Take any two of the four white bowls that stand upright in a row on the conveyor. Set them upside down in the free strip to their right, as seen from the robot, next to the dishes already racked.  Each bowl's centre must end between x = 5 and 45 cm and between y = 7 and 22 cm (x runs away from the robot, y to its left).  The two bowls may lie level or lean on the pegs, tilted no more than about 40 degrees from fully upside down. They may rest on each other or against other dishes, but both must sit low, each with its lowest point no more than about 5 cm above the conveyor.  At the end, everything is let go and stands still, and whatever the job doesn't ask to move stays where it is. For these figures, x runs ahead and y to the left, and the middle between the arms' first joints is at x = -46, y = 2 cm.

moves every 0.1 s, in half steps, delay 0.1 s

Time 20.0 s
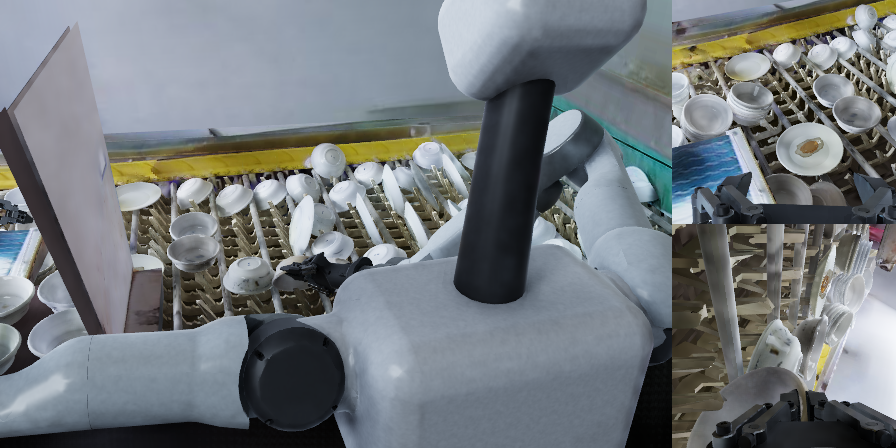C528 R472678541419523553464408485009e599597498 L367624491518560578597501477090e403603365

R505514491494500492508
R504516489493500489500
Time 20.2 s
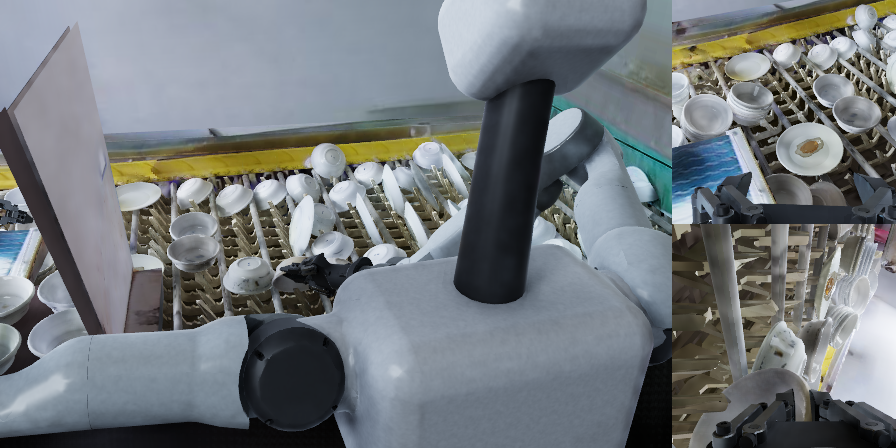C528 R472679540419526553461409486014e598596498 L367624491518560578597501477090e403603365

R505522485490500486510e481466494
R506522483489500484508e479460493
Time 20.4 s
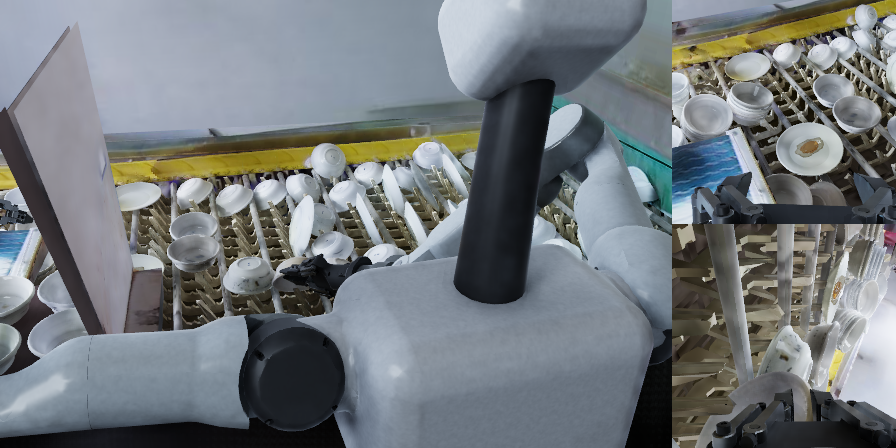C528 R472681539421532552457410489019e597593497 L367624491518560578597501477090e403603365

R508524477491500482511
R507522473491500484508
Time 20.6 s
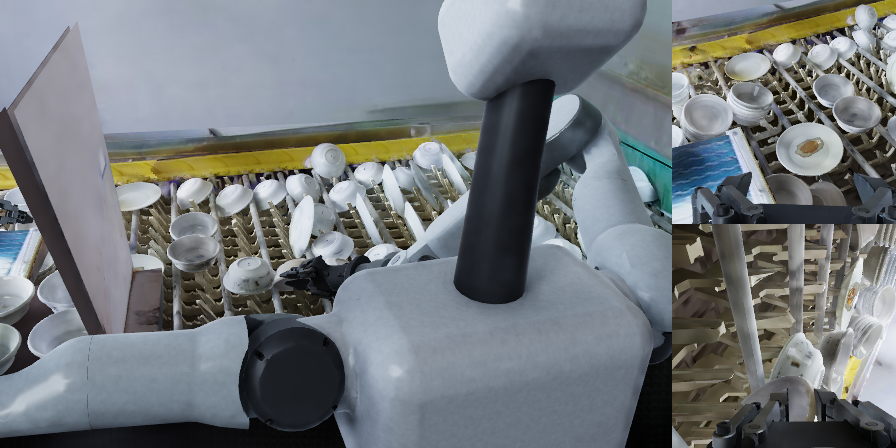C528 R473683537423538551452413492025e596589497 L367624491518560578597501477090e403603365

R509522467490500486505
R508516463492500487500
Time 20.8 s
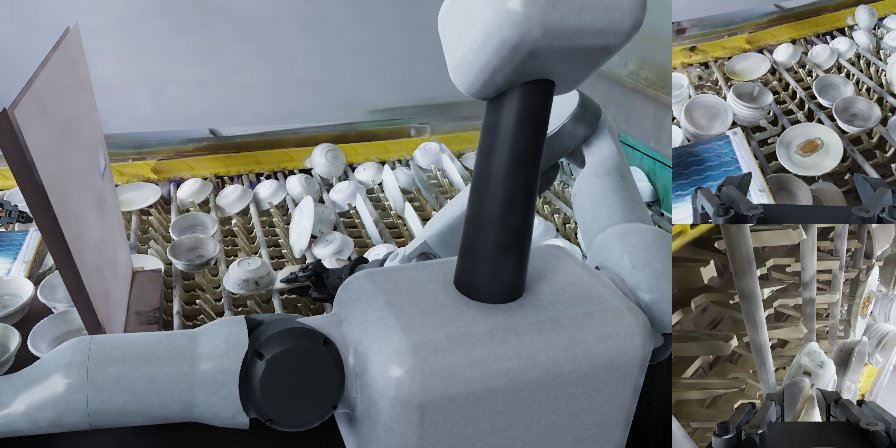C528 R474685534425544549447415495029e595587496 L367624491518560578597501477090e403603365

R511510455493500489500
R512502451496500494500
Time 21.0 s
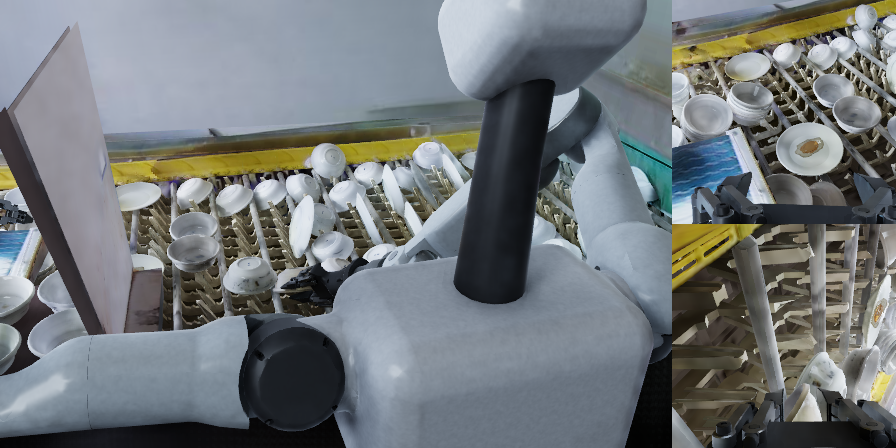C528 R475686530427548549444417497030e594585495 L367624491518560578597501477090e403603365

R513486449
R515476450e503466486
